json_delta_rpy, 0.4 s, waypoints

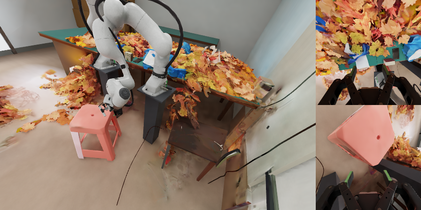R -347 -103 129, 7 57 -82, 12 81 57, 86. L 379 457 642, 9 0 -100, 0 -100 0, 77. Camera -762 -730 832, 67 35 -65, 55 -83 12

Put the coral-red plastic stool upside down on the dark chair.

{"right": {"position": {"x": -33.5, "y": -65.2, "z": -60.0}, "rotation": {"roll": 21.7, "pitch": -2.4, "yaw": 13.2}}, "left": {"position": {"x": -0.3, "y": -0.2, "z": -0.1}}}
